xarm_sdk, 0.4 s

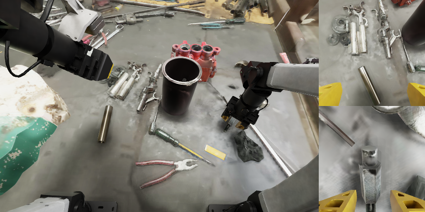R 302 -262 28, -3 0 -100, -61 -79 2, 35. L 318 183 281, 50 -24 -83, -43 -90 0, 68. Camera 33 21 546, 54 -1 -84, 2 -100 2
right.set_servo_cartesian([302.2, -261.7, 28.2, 179.1, 1.5, -37.6])
right.set_gripper_position(317)
left.set_servo_cartesian([318.1, 183.2, 280.9, 179.9, -33.8, -25.3])
left.set_gripper_position(612)

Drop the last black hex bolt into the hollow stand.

right.set_servo_cartesian([297.3, -264.9, 7.3, 178.3, 2.3, -38.4])
right.set_gripper_position(326)
left.set_servo_cartesian([318.3, 183.2, 281.1, 179.9, -33.7, -25.3])
left.set_gripper_position(621)
